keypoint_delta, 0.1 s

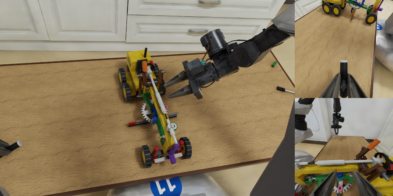R 132 549 421, -82 55 -17, -22 -3 97, 34. L -292 606 240, 42 89 18, 54 -8 -84, 15. Camera 992, 10 81 57, 99 -12 0

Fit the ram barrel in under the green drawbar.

R486472502490482493491487502 L520485515505492522519491496
